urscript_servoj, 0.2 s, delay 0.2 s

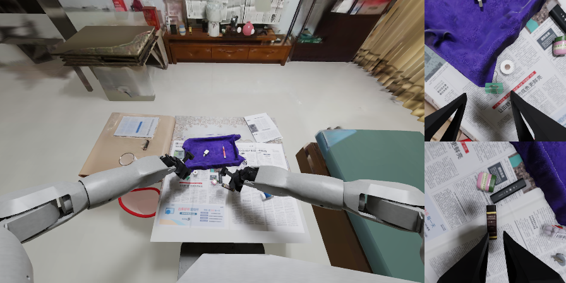R joints -45 -39 94 91 -50 -42 0, 446 -48 69, 15 29 -94, 89 -45 0, 23. L joints 44 51 -88 -86 59 36 1, 522 227 74, 25 -23 -94, -70 -72 -1, 69. Torso joints -429. Base. Camera 160 63 915, 56 0 -83, 1 -100 0
servoj([-0.7840, -0.6801, 1.6356, 1.5852, -0.8789, -0.7363, -0.0050]) # right
rq_move(190) # right
servoj([0.7722, 0.8933, -1.5303, -1.4934, 1.0242, 0.6297, 0.0125]) # left
rq_move(61) # left
set_torso([-0.429])
set_base([0.000, 0.000, 0.0000])

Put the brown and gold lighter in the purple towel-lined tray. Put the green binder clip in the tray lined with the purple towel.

servoj([-0.7869, -0.6744, 1.6503, 1.5820, -0.8651, -0.7168, 0.0010]) # right
rq_move(188) # right
servoj([0.7588, 0.8970, -1.5384, -1.4891, 1.0143, 0.6039, 0.0155]) # left
rq_move(58) # left
set_base([0.000, 0.000, -0.0004])
